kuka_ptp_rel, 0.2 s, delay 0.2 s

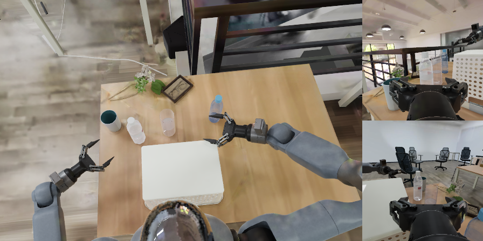R joints -105 -22 43 109 80 23 -31, 450 -145 249, 36 87 -33, 93 -37 3, 103. L joints 77 -49 -48 -90 -38 -8 66, 440 286 159, 60 -80 -7, -80 -59 -9, 103. Camera 37 -15 1250, 41 -3 -91, -11 -99 -2

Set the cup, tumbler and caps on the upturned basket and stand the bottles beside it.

R: PTP_REL {A1 -3.83, A2 -5.35, A3 3.21, A4 -4.21, A5 3.00, A6 -0.51, A7 -1.73}
R: GRIP(102.9)
L: PTP_REL {A1 -5.73, A2 0.95, A3 3.13, A4 6.49, A5 0.16, A6 0.16, A7 2.36}
L: GRIP(103.2)
